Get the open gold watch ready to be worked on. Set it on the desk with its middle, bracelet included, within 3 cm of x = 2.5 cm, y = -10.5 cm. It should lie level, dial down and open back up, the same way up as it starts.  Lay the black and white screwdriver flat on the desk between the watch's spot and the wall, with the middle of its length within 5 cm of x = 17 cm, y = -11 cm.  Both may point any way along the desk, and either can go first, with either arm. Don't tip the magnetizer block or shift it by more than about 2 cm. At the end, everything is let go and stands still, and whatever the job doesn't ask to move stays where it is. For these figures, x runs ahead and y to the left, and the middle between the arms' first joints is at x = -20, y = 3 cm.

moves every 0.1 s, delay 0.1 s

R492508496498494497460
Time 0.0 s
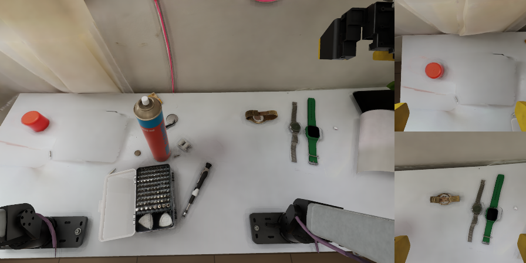C564 R570562316500589545600501497094 L394565314500590545600500501094

R484515491497488494460
R470530481492469485460
R460538473490452478478
R455540470489439476488
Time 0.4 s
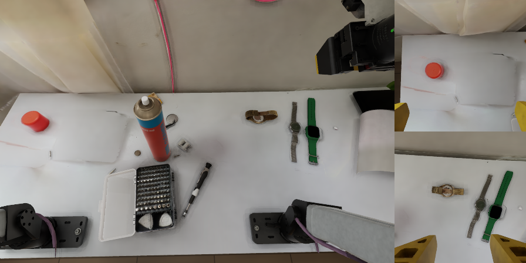C564 R564569312499592539599495514041 L394565314500590545600500501094

R456540470488434478500
R460538473488432481500
R462538474488431484500
R463538474487430489500
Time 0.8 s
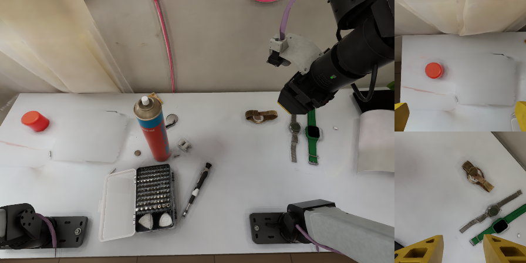C564 R549583305495597523559484579034 L394565314500590545600500501094

R462538473486430492500
R459538473487429498500
R456537472488428503500
R454538471489428508500
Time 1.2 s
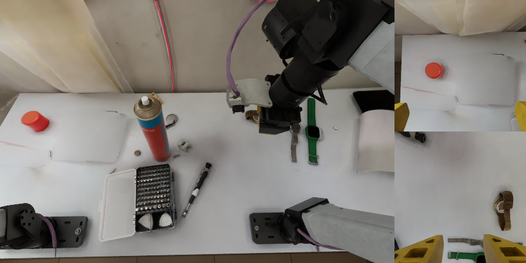C564 R538595301492599506493493600034 L394565314500590545600500501094

R452539471489429511500
R449542470490435514500
R448543470490442515500
R457538471491455513500
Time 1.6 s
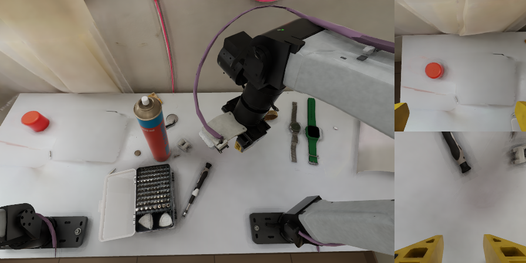C564 R522609297485598488433499575034 L394565314500590545600500501094

R466531473491466510500
R480520477492478506500
R488513480493486503500
R496507484494493501500
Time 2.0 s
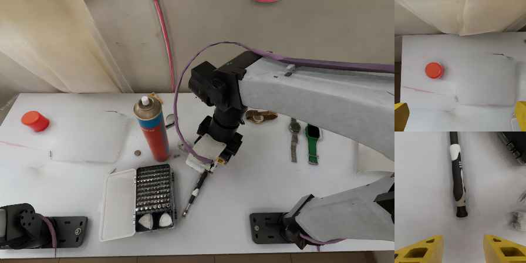C564 R512618293483596479415497553034 L394565314500590545600500501094

R501503486494496500500
R503502488494498499500
R504501488493498499500
R505501488493498499500
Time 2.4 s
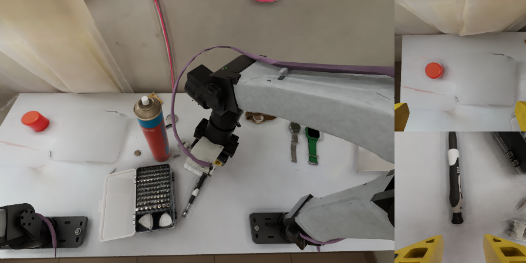C564 R511619293482596479414495551034 L394565314500590545600500501094

R505501487493498498500
R505500488494499498500
R505500490495500498500
R504500493497500498500
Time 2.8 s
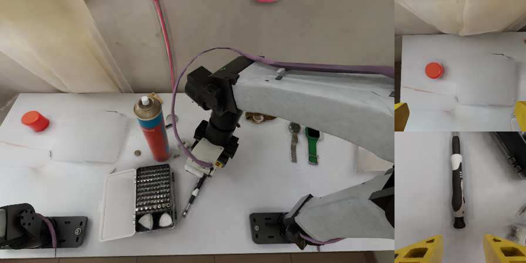C564 R511619291482595475413497550034 L394565314500590545600500501094

R503500496
R502500498
hold
hold
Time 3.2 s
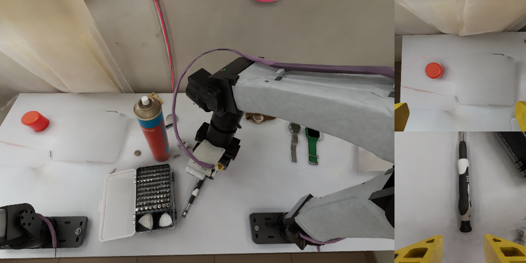C564 R512619289484595473413499550034 L394565314500590545600500501094

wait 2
R496512502
R493524503502499501500
R489536502503499502500
R485542502504500504500
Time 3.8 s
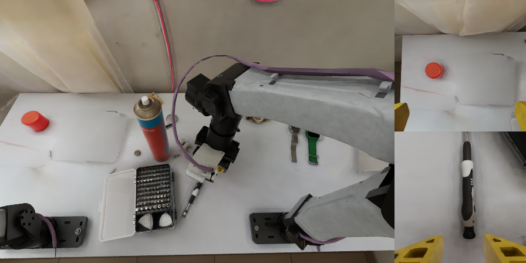C564 R512623288485595471413501549034 L394565314500590545600500501094

R485535502504501504500
R487526503504502504500
R489516504503502503500
R493511503502502502500
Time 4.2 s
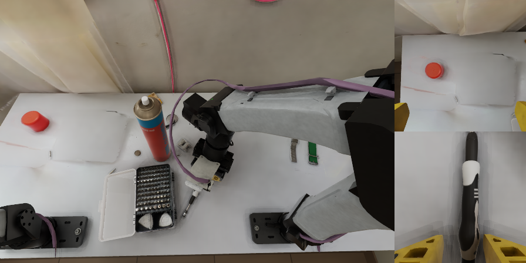C564 R510634285486595472412501547034 L394565314500590545600500501094

R494507503
R495504504501502501500
R495502504
R495502504
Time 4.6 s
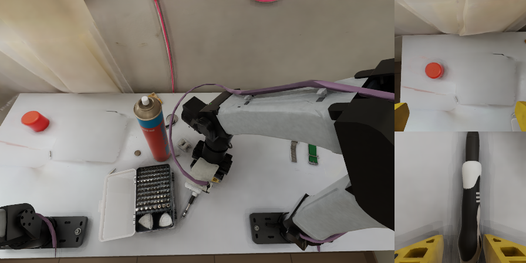C564 R510636285486595471411501546034 L394565314500590545600500501094

R495501504502502502500
R495501504502502502500
R495501504
R497500502
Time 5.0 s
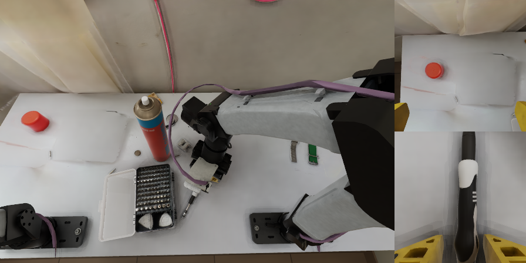C564 R509636286485595472412500547034 L394565314500590545600500501094

R498500501
hold
hold
hold
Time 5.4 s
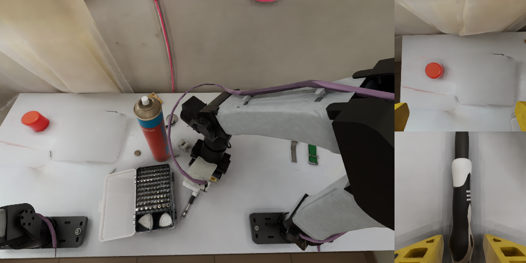C564 R509636286484595473412499548034 L394565314500590545600500501094

hold
R501500500500500500465
R501500500500500500465
R501500500500500500482
R501500500500500500482
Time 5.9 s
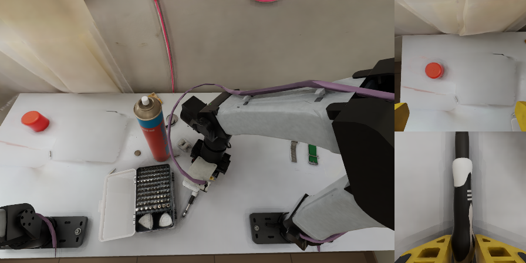C564 R509636286484595473412499548019 L394565314500590545600500501094

R501500500500500500482
R502491499499500499490
R503483498
R513471513501513496490
R520459529504525495490
R532462549506543494490
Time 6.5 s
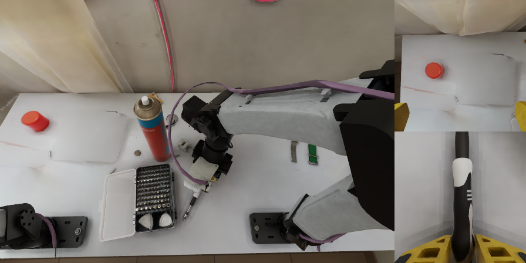C564 R511633286484595473415501552019 L394565314500590545600500501094

R543471560507555493490
R543484565504562494490
R536490569504564496490
R519491578504565501490
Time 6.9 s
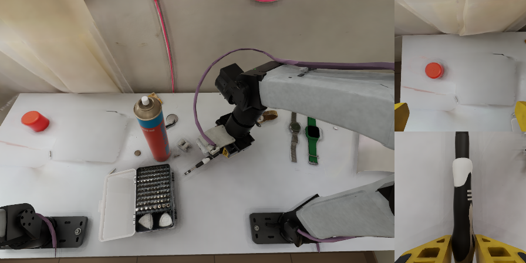C564 R525626301478597487455502589019 L394565314500590545600500501094

R508492588505566504490
R501499590506557506490
R499503587507548508490
R499511567506533506490
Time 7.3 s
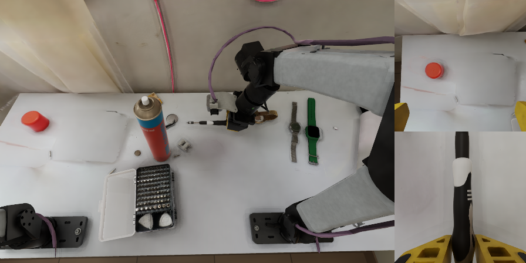C564 R529626321474596503514501599019 L394565314500590545600500501094

R500517550506522505490
R499516531505512503490
R499513521504507502490
R500509514503504502490
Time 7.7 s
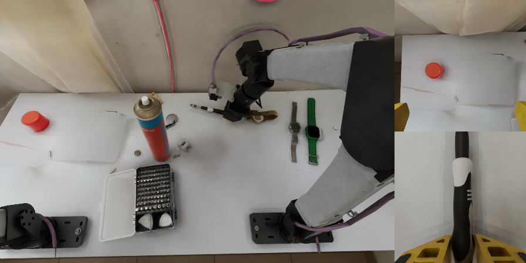C564 R529633331473596509536501593019 L394565314500590545600500501094

R501509509502503501490
R501506507
R501503507
R501501508503501501490
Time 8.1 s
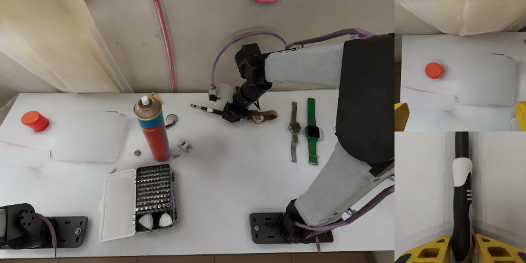C564 R529635331473596509537502593019 L394565314500590545600500501094

R501500508503501501490
R501500508
R501500508
R500500507
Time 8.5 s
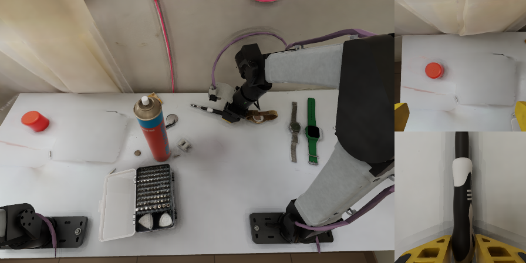C564 R529635332472596510538501593019 L394565314500590545600500501094

R500500505
R499500503
R500499502
hold
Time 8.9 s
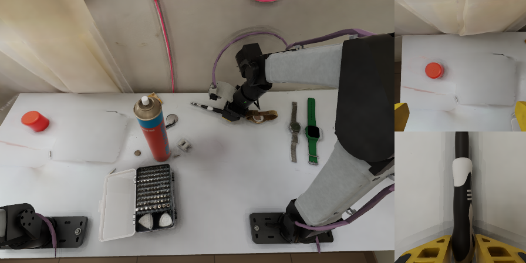C564 R529636333472595512538500593019 L394565314500590545600500501094

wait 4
R499498501500500500515
R499498501500500500515
R500491499500500500513
R500484498499500499500
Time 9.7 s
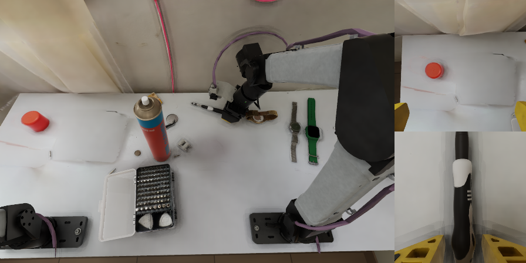C564 R529636333472595512538500592032 L394565314500590545600500501094

R509469489496496497500
R517455480493492495500
R540452479496478491500
R559456480500466488500
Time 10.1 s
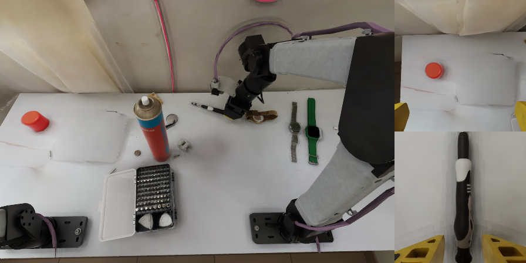C564 R533626333473596507534502594032 L394565314500590545600500501094

R568470482500466487500
R568481482499470487500
R554486484498477489500
R542488487499483492500
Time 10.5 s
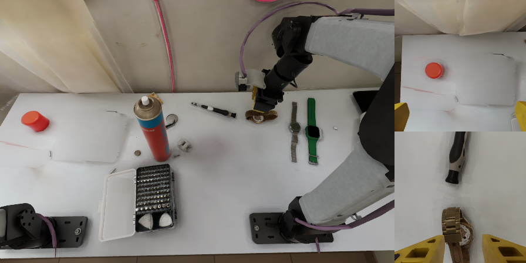C564 R552619333480598504514498599032 L394565314500590545600500501094

R529490490499488494500
R521492491499492495500
R512493492499494496500
R507495493499495497500
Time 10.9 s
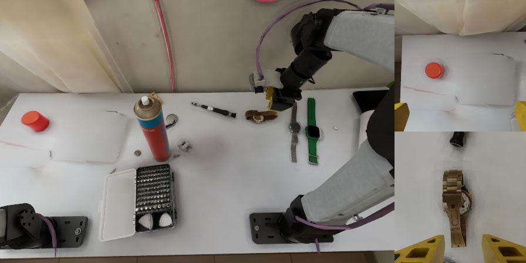C564 R560617332483598503506498600032 L394565314500590545600500501094

R505495493499496497500
R504495493499497497500
R504495493499497497500
R504495493499498497500
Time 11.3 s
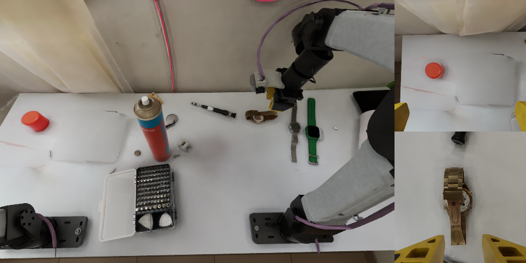C564 R561617332483599503504498600032 L394565314500590545600500501094

R504495494499498497500
R503495496
R502495498
R500496500
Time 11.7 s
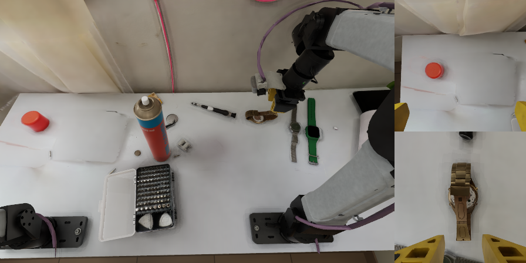C564 R562616331486599501502499600032 L394565314500590545600500501094

hold
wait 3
R498511501
R497521502502500501500
R495532503
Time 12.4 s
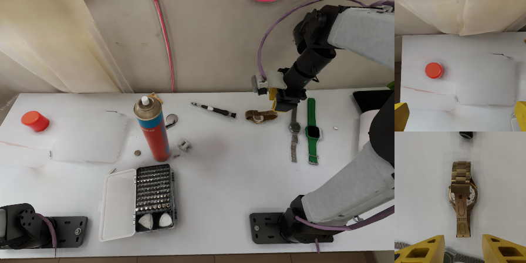C564 R562616331486599502502498600032 L394565314500590545600500501094

R494539503
R494534504
R493531503
R494527499498501501500
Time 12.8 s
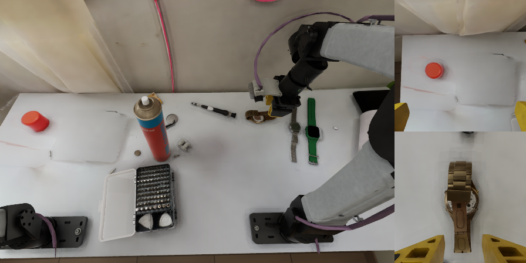C564 R562624331486599504501496600032 L394565314500590545600500501094

R495524497497501501500
R496520497496501501500
R496518496496501501500
R496516496496501501500
